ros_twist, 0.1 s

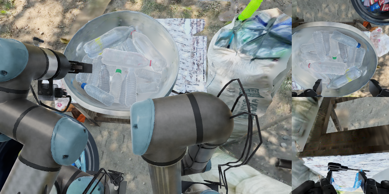R 380 -91 582, 77 -24 -59, 26 96 -7, 54. L 377 266 934, 46 0 -89, 0 100 0, 88. Camera 71 -15 1498, 37 7 -93, 10 -99 -4

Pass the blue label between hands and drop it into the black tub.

right_twist: {linear: {x: -0.020, y: 0.011, z: 0.197}, angular: {x: -0.12, y: 0.11, z: 0.43}}
right_gripper: {position: 0.014}
left_twist: {linear: {x: 0.055, y: -0.094, z: -0.069}, angular: {x: -0.21, y: 0.42, z: 0.42}}
left_gripper: {position: 0.088}
